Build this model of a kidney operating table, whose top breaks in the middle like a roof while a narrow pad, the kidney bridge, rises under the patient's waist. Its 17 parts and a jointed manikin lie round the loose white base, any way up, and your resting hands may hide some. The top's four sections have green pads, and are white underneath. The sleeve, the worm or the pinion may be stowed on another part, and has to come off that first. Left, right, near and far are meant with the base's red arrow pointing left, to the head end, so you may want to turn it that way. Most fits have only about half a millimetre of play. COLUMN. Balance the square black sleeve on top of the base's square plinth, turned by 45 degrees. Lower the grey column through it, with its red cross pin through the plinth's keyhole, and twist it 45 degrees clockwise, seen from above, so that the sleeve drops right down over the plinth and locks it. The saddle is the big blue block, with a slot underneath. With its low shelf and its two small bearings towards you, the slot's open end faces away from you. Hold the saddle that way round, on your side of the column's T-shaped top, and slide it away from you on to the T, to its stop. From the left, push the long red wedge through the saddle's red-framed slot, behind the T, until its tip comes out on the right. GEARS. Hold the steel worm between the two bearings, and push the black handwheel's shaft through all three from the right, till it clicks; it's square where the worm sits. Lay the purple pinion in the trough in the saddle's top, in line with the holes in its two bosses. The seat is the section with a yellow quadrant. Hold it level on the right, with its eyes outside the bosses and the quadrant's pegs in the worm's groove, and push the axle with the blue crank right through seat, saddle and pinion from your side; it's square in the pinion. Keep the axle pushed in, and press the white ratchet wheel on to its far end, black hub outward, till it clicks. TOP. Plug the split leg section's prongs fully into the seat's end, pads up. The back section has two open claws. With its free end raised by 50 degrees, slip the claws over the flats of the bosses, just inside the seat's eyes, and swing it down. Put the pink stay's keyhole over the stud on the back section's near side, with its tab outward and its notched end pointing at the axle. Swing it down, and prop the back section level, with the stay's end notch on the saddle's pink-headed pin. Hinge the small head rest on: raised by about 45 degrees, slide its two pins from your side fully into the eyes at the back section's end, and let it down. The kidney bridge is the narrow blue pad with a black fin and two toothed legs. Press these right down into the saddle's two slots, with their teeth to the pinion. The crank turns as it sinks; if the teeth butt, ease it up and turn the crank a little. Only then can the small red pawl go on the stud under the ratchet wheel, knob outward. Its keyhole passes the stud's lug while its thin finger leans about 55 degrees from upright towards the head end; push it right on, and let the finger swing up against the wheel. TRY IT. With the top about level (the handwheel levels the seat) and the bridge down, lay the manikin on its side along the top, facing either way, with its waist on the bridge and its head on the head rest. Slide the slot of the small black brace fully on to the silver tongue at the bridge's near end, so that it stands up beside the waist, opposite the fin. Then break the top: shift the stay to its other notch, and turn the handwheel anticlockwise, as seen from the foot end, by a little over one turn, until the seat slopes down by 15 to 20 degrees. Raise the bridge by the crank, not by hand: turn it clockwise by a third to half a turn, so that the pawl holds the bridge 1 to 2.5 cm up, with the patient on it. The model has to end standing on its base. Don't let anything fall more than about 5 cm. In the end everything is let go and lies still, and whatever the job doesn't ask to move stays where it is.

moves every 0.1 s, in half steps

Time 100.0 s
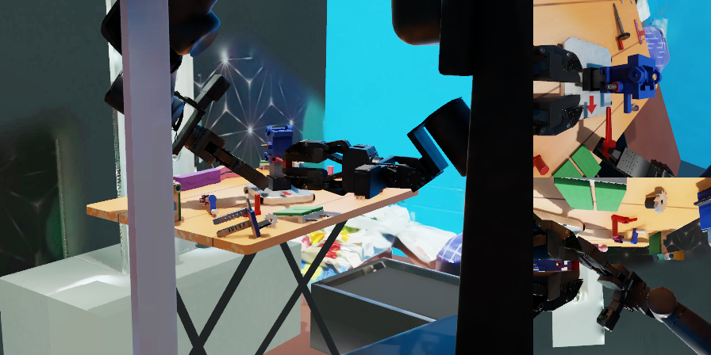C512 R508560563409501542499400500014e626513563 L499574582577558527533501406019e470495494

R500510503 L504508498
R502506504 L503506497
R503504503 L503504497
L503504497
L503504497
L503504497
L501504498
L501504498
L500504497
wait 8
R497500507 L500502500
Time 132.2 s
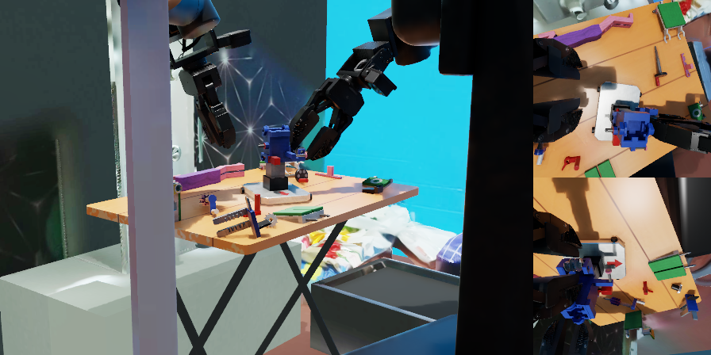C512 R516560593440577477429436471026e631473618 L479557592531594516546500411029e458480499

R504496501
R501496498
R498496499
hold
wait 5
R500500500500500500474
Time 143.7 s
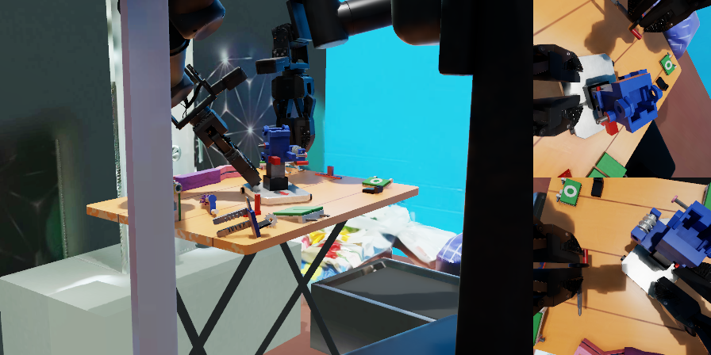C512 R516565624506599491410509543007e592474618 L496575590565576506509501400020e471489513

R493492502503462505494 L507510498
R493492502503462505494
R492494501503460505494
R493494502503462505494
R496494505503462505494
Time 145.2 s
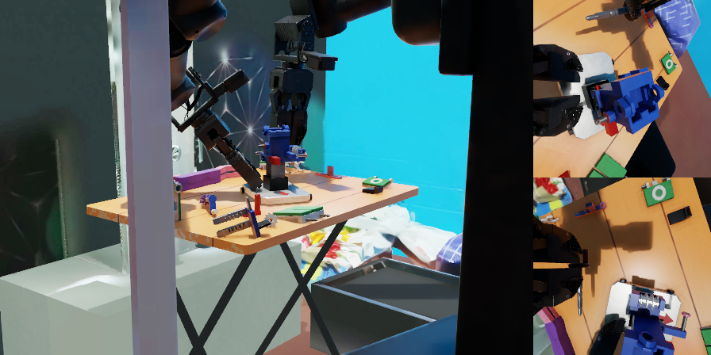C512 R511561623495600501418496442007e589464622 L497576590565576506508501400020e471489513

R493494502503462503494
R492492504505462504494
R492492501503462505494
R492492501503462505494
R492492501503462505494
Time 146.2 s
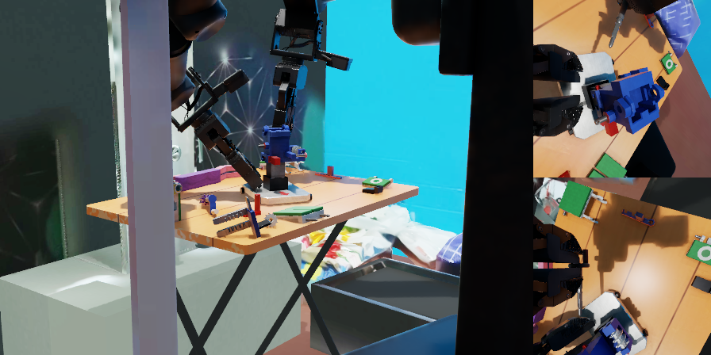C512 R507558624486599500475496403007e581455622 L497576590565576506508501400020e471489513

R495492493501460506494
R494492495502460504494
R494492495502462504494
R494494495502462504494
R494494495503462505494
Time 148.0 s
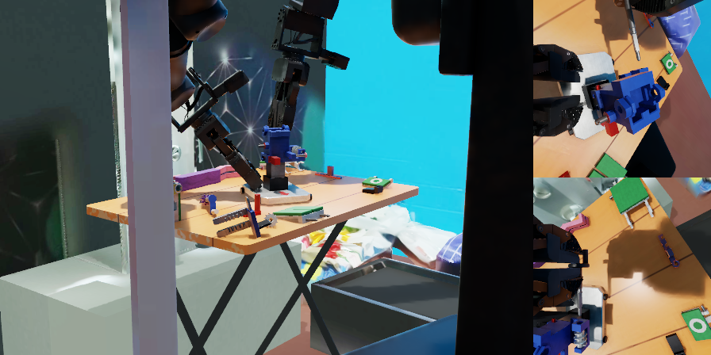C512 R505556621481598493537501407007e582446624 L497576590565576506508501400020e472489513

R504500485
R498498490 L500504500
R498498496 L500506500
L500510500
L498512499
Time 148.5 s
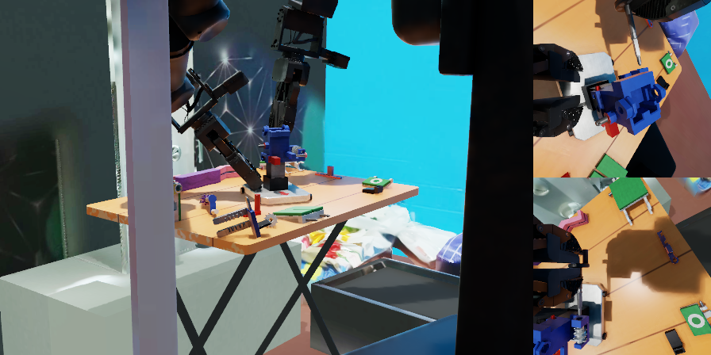C512 R506556620482598493537500407007e582446623 L497577590565576506508501400021e472490514

L498512499
L500512497
L498512496
L498510496
L498510496
L498512496
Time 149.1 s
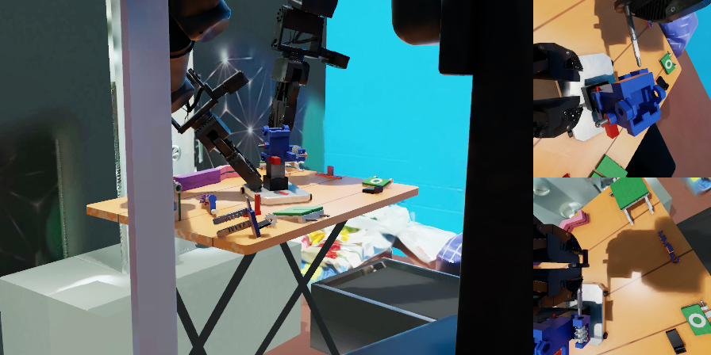C512 R505556620482598493537500407007e582446623 L497577591565576506508501400022e473490515

L498512496
L498512496
R500500500501500498494 L498510496
R500502500502500494494 L498510496
R497500500503500493494 L498512496
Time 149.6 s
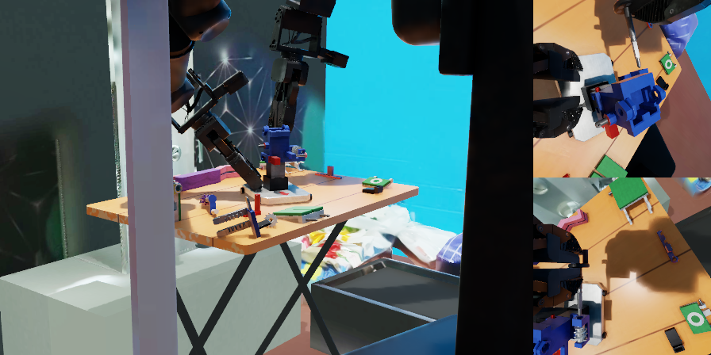C512 R506556620483598494537500407007e580446623 L497577591565576506508501400023e473490515

R499500502503500493494 L498512496
R499500504503500493494 L498510496
R500502503503500493494 L498510496
R500500503503500493494 L498512496
R502500504503500493494 L497512495
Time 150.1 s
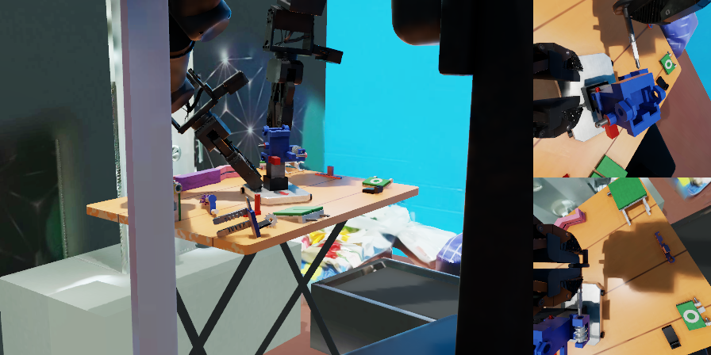C512 R505556619490599497537501407007e574445620 L497577591565575506508501400023e473490515

R502500504503500493494 L497510495
R502502504503500493494 L498510496
R500502503503500493494 L498512496
R500500503503500493494 L498512493
R500500503503500493494 L498510493
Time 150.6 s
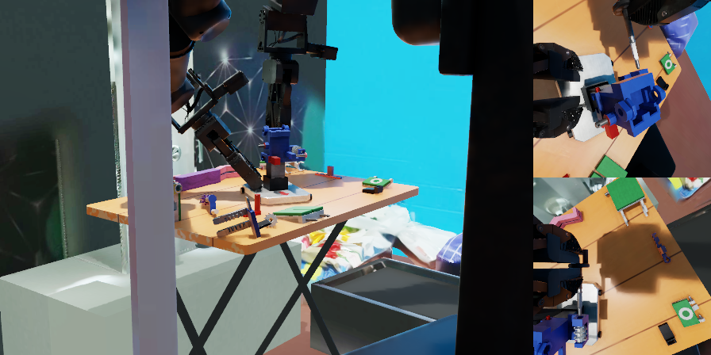C512 R505556619496600499537500407007e569445617 L497577591565575506508501400023e473490515

R501500506503500493494e483512489 L498510496
R501500506503500493494e484514487 L499512494
R498502499501502493494 L498512493
R497500497503500493494 L497512495
R499500504503500493494 L497512495
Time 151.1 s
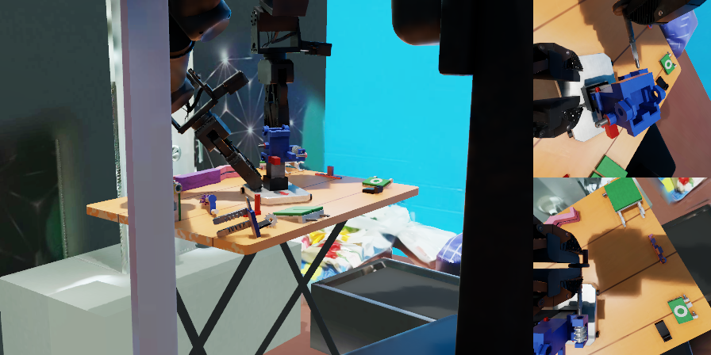C512 R505556619503600501537500407007e565447614 L497577591565575506508502400022e473490515

R502502504503500493494 L497512495
R501500508506500492494 L497512495
R499500504505500491494 L497512495
R499500504503500493494e484512485 L497512495
R501500508505502494494e487512487 L498512493
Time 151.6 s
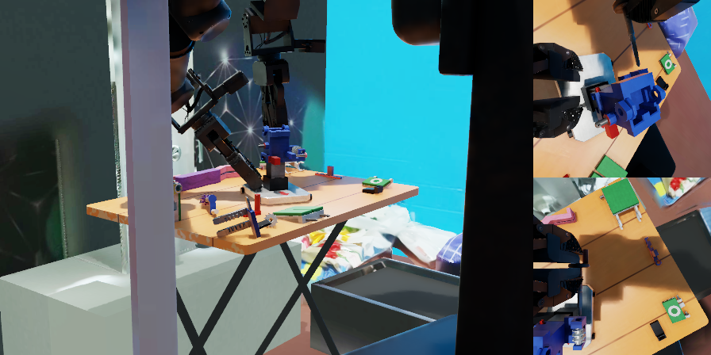C512 R505556620510599505537501407007e560448609 L497577591565575506508502400022e473490515

R501502498502502494494 L498512493
R498500496501500493494 L498512496
R502500504503500493494 L498512496
R501500508506500492494 L498512493
R500502500503500493494 L498510493
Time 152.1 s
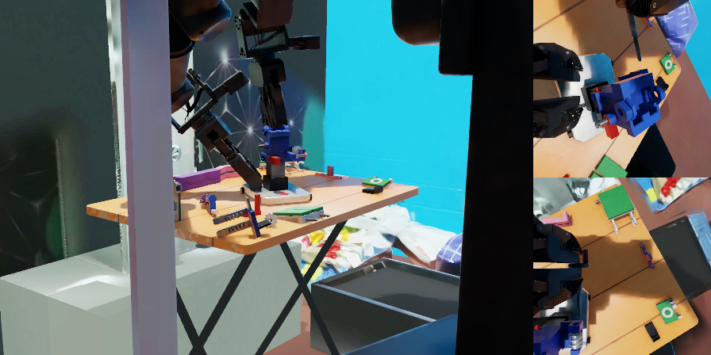C512 R505556622515598509538503407007e557451606 L497577591565575506508502400022e473490515

R498506483498502493494 L498510493
R498506483498502493494 L498512493
R499508482498502493494 L498512496
R501508483499502492494 L497512495
R503506487497500497494 L497512495
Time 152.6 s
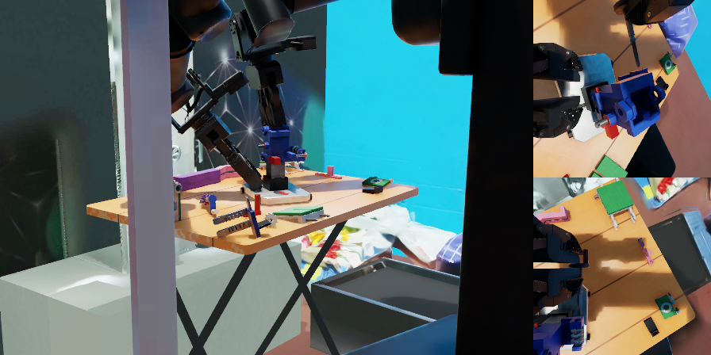C512 R505557620520598509537501407007e558465603 L497577591565575506508502400022e473490515

Re505526491 L498512493
Re505524491 L498512493
R504508488 L497512495
L498512493
L498512493
L497512495
L498512493
L498512493
R502498501496500512494 L498512493
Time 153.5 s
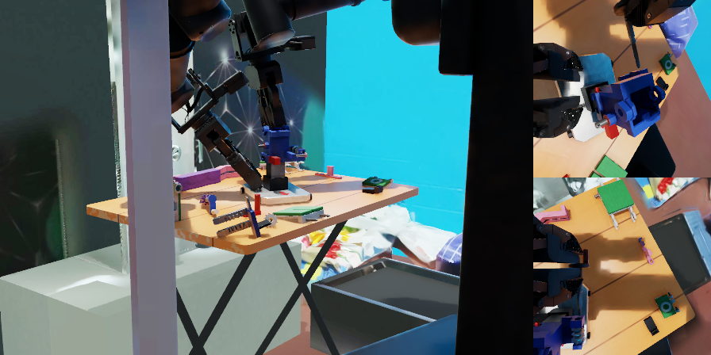C512 R505557620520598509538501407007e559468602 L497577591565575506508502400022e473490515

R502498501490500525494 L498512493
R503498500488500531494 L498512493
R498496490486498533494 L498512493
R498496490485498532494e585518538 L498512493
R498496493485500532494e585514532 L498512493
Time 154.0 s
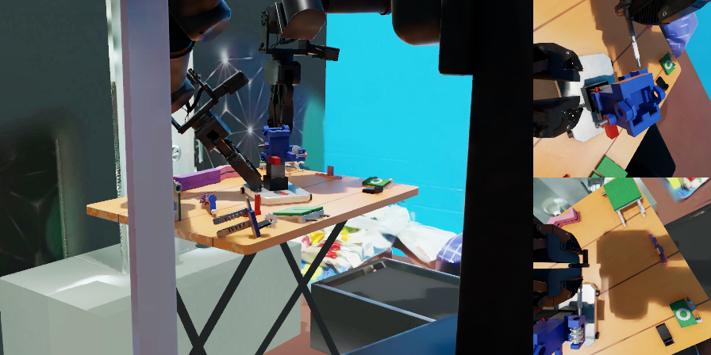C512 R506557620496600499537500407007e579474613 L497577591565575506508502400022e473490515

R496492502488500534494 L498512493
R500496497486500533494 L498512493
R502500491491500518494 L498512493
R498498493498500506494e515494507 L498512493
R495498493e499488507 L498512493
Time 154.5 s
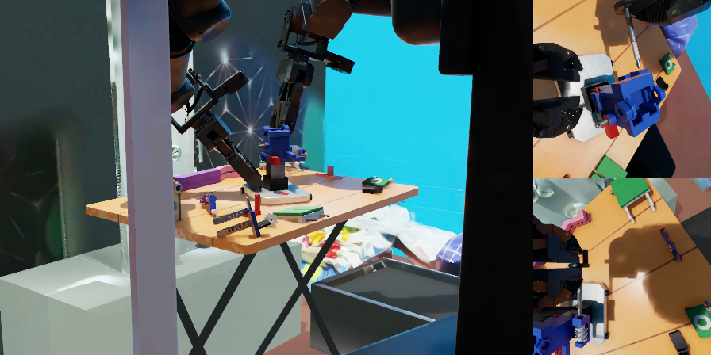C512 R506556620476597491536501407007e594478617 L497577591565575506508502400022e473490515

R499498504 L498512493
L498512493
L498512493
L498512493
L498512493
R500500500500500497494 L498512493
R500502500501500496494 L498512493
R502502494 L498512493
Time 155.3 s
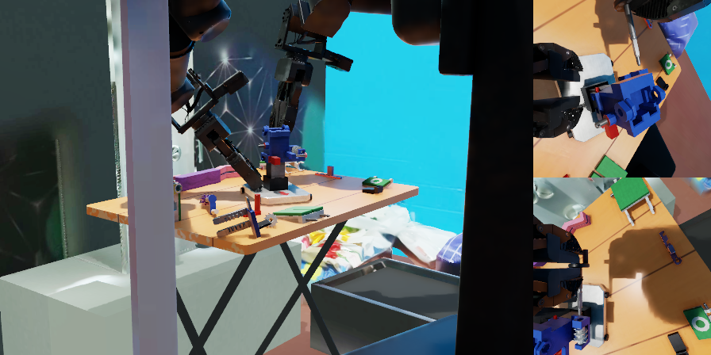C512 R506556620478597492536501407007e593477617 L497577591565575506508502400022e473490515

R504502488e498488506 L498512493
R504500488e499486507 L498512493
R505498494 L498512493
R506500489 L498512493
R506502487 L498512493
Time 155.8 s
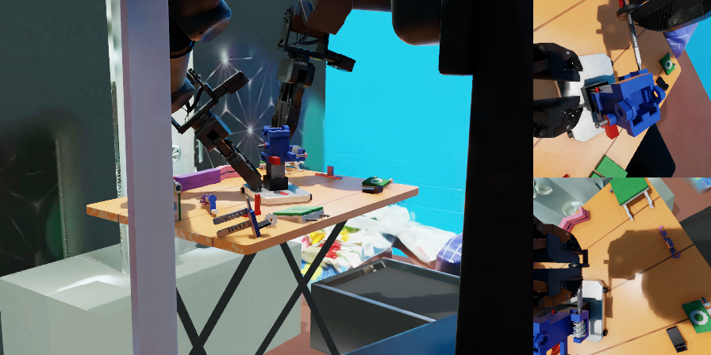C512 R507556618478597493537501407007e594476618 L497577591565575506508502400022e473490515

R503500487 L498512493
R504498488 L498512493
R503500487 L498512493
R504500488 L498512493
R503500487e499492504 L498512493
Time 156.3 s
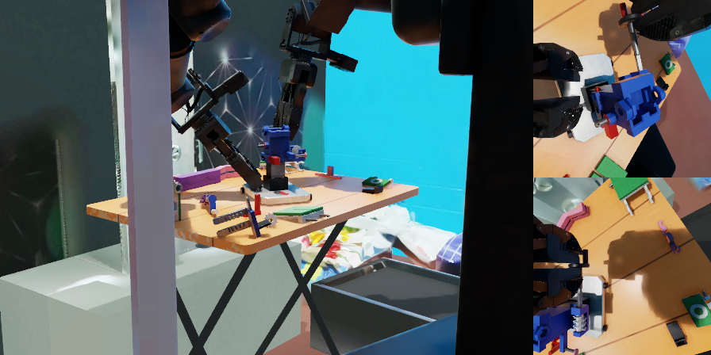C512 R508556615478597492536501407007e594477617 L497577591565575506508502400022e473490515

R503500487e499490504 L498512493
R503498497 L498512493
L498512493
L498512493
L498512493
L498512493
L498512493
L498512493
L498512493
R501500498498502499494 L498512493
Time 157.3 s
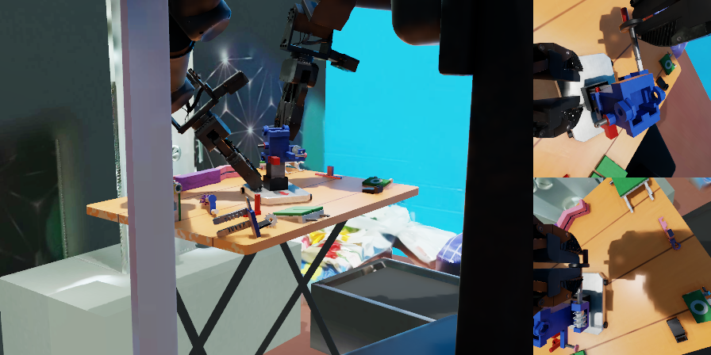C512 R509556614478597492536501407007e595476618 L497577591565575506508502400022e473490515

R501498498501504498494 L498512493
R502498494 L498512493
R502498488 L498512493
R502498488 L498512493
R502498488e501492506 L498512493
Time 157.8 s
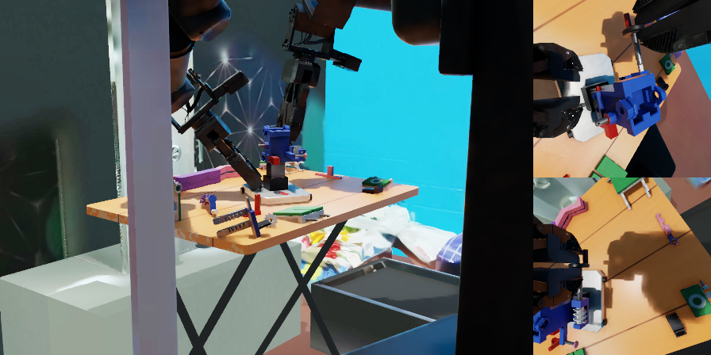C512 R510556612479598493535501406007e595477617 L497577591565575506508502400022e473490515

R502498488e501490506 L498512493
R501496496 L498512493
R502498491 L498512493
R503500487 L498512493
R502500488 L498512493
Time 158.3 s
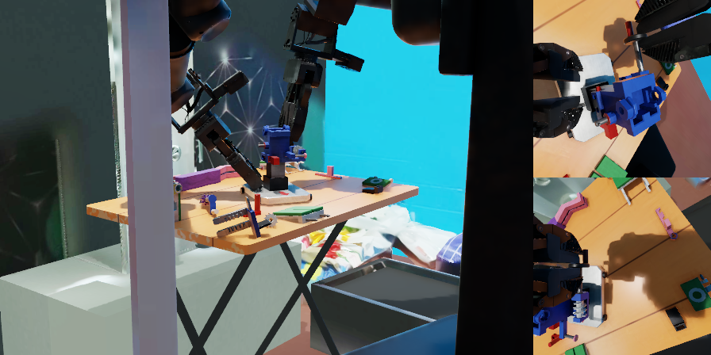C512 R511556610479598494535502406007e595477618 L497577591565575506508502400022e473490515

R501498493e499492504 L498512493
R498498496e498490506 L498512493
R497498503 L498512493
L498512493
L498512493
L498512493
L498512493
L498512493
R500500497500500500514 L498512493
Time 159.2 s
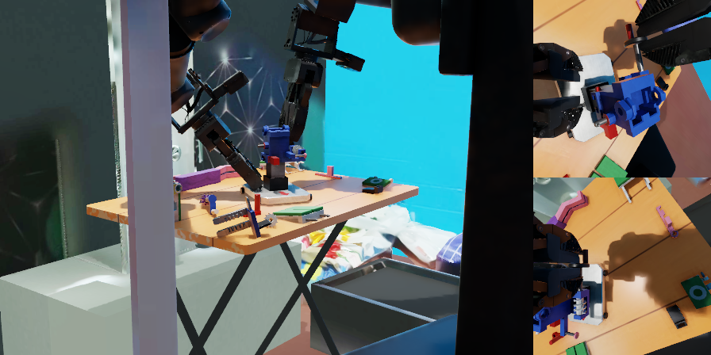C512 R511556609479597493535501406007e595476618 L497577591565575506508502400022e473490515

R502500494500500500505 L498512493
R503500493 L498512493
R502500491 L498512493
R503500490e499488507 L498512493
R504500488e501484508 L498512493
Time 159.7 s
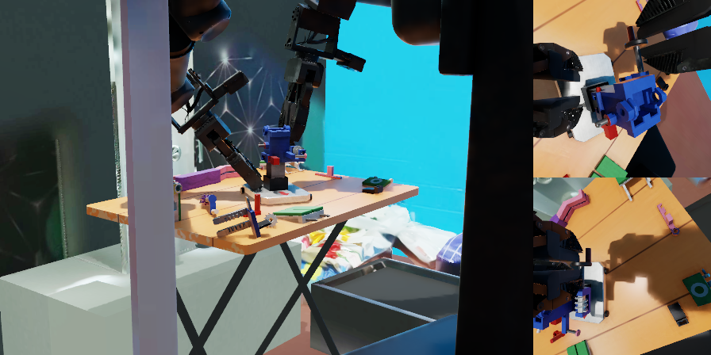C512 R511555607478597494535502406012e595475618 L497577591565575506508502400022e473490515

R506502492 L498512493
R505502497 L498512493
R505502494 L498512493
R505500491 L498512493
R503500493e499488507 L498512493
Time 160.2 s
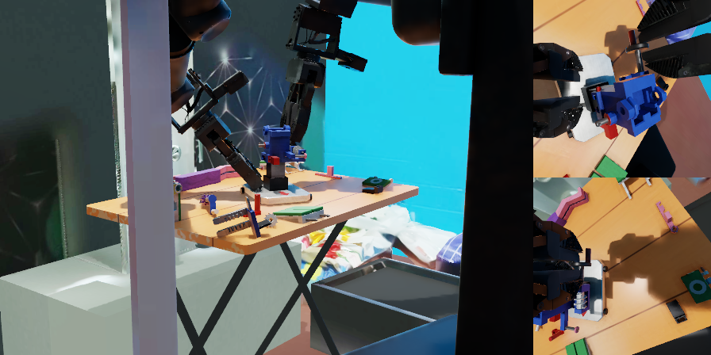C512 R512555606478597494534502406012e595474619 L497577591565575506508502400022e473490515

R502500494e499486507 L498512493
R503502497 L498512493
R504504495 L498512493
R504504495 L498512493
R504502495 L498512493
R504502495 L498512493
R504502495 L498512493
R504502495 L498512493
R504502495 L498512493
R503502497 L498512493
R503502497 L498512493
R503502497 L498512493
R503502497 L498512493
R503502497 L498512493
R503502497 L498512493
R501502496 L498512493
R501502496 L498512493
L498512493
R501502498498500499507 L495496493
R501502498498500499507 L492482494
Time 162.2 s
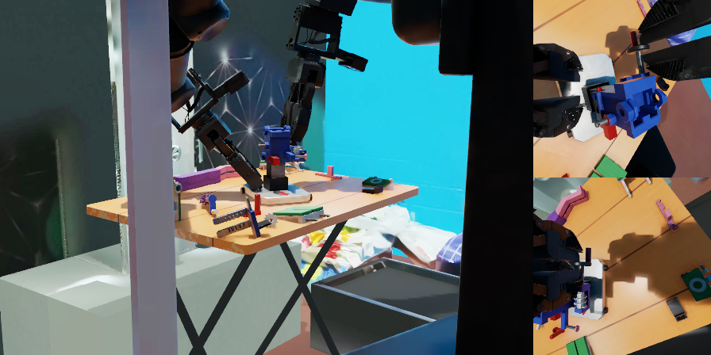C512 R512556606479597493535501406013e595473620 L497577591565576506508501400022e472490514

R504476501500500500506 L481468492500502503523
R509448505 L473458496502506504524
R515438507502506514517e544466522 L469468491505516509519
R521444509502510522516e575472522 L473482489510526513508
R534458515504514527513 L477494481510532516500
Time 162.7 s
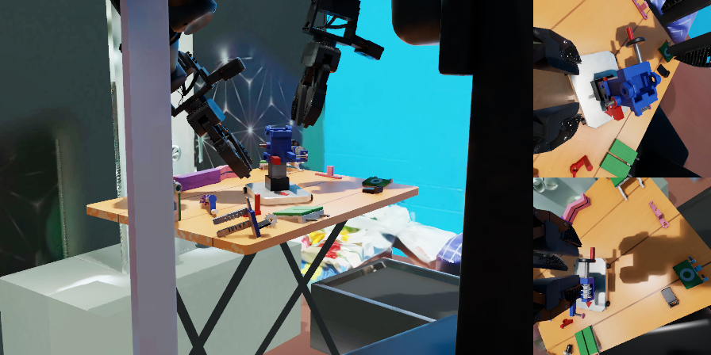C512 R518546605471595493530502405031e606469622 L492571587559580501494505400044e467486511

R537464496501516534506 L475496480510532516500
R536472478500516536500 L475494483512532517500
R530474465501516534500e620492478 L474494482511530519500
R518480453501516534500e601492473 L475492483510532516500
R513488449501516534500 L477492481510532516500
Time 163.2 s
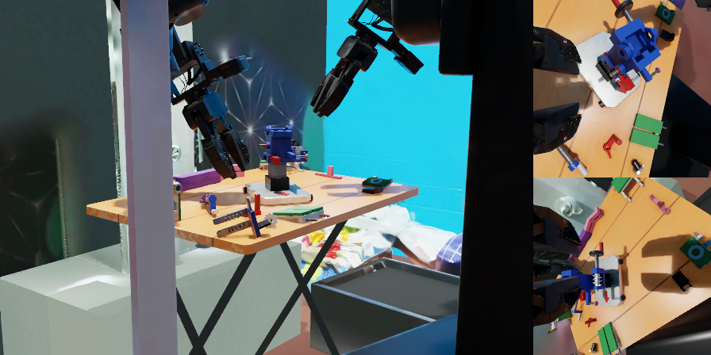C512 R525540598443582500514509401034e635470618 L487570582546588493464512407044e465483512

R507496437499516533500 L475494483511530519500
R503500436498516532500 L477494484512532517500
R498504429498514532500 L477492484510532516500
R496508428498516532500 L475492483510532516500
R492510424496516530500 L477492484510530516500
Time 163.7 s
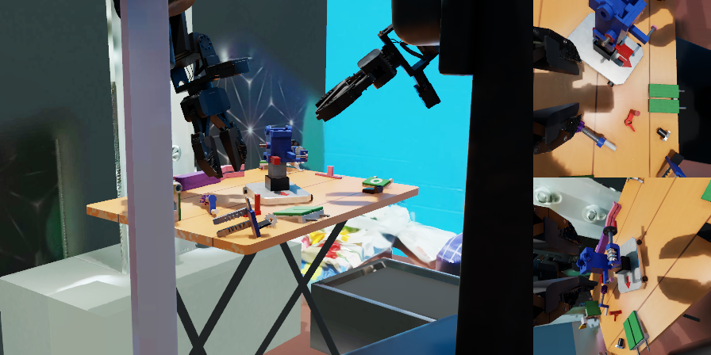C512 R524540582421561510496511401034e648475608 L481569577530595491438512423044e462479510

R489512424495516529500 L477494484510530516500
R493512451496510517500 L485494490507520511500
R491516454499510514500 L486494492505516509500
R475508454502514522500 L483494489507520511500
R481514441498510519500 L484494487507520511500
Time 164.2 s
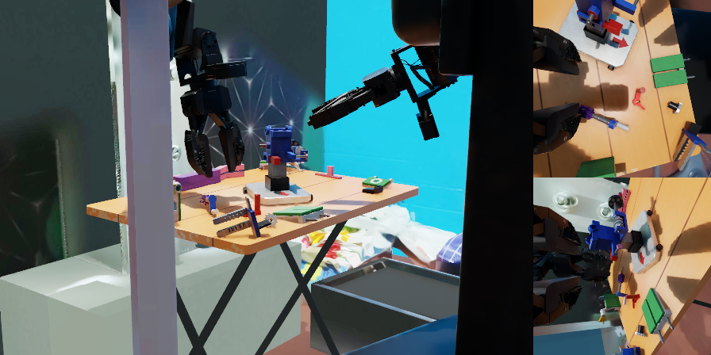C512 R519541566412544517485507401034e647488597 L478568574519598492423510437044e459477508

R483520445499510517500 L483494489507520511500
R474518446500512523500 L483494489508522512500
R478522444499512520500 L485494490508520512500
R485524455500510516500 L488494490505518509500
R485518465502508514500 L489496491505516507500
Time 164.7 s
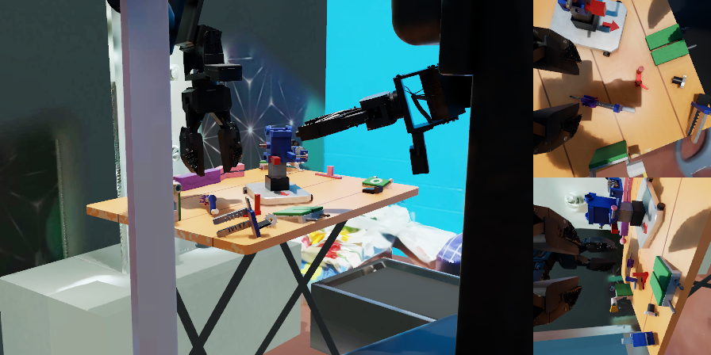C512 R514544552407529524476502403034e642501584 L475568571509599495412506452044e457476504

R487518472501508511500 L489496494505512507500
R489514478501508508500 L491496495503510505500
R491510485501506508500 L494496498503508505500
R493506489502504507500e473512496 L491496498502506504500
R493506492503504505500e471510505 L494496498503504503500
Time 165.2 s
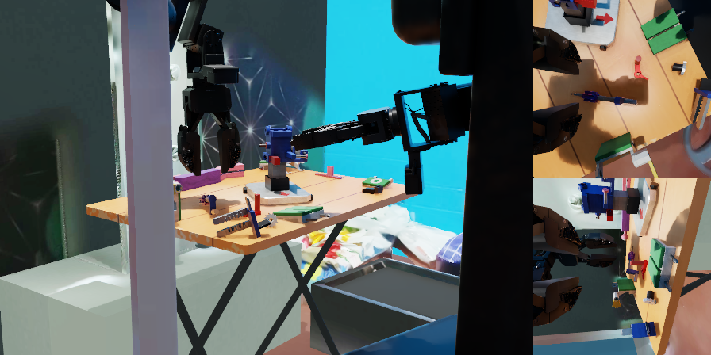C512 R512547546407522528471499404034e637506578 L473568570505600497409503459044e456475503

R494502498 L491496495503508505500
R496500505 L488496493505514507500
R498498509 L489496494507516508500
R498496509e483498517 L488494493505514509500
R498496509e480498522 L494494495503510505500
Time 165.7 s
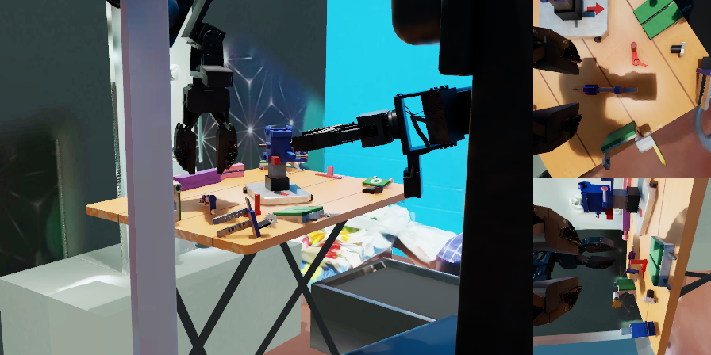C512 R512547546407521529470500404034e634506579 L471567568499600501405499469044e455474500

R496498505 L497496497
hold
R497500503
R497498503
R499498504
R499498504
R499498504
R499498504
R499498504
R497498503
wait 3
L500520497498498499490
